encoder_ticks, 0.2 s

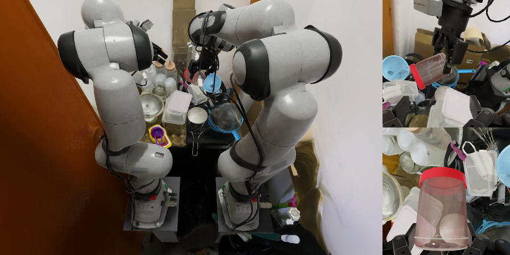R joints 17 -4 -4 -127 24 123 -23, 500 -8 310, -1 35 -94, 38 -87 -33, 73. L joints -11 11 30 -104 -49 79 107, 519 144 398, -19 -80 -57, -95 1 31, 89. Camera -309 -5 959, 60 3 -80, 2 -100 -2
2247,1998,1999,606,2319,3450,1790,73,1927,2173,2386,866,1494,2947,3271,89

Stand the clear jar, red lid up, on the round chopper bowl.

2248,1987,1967,601,2454,3437,1412,33,1929,2152,2386,837,1468,2948,3288,90
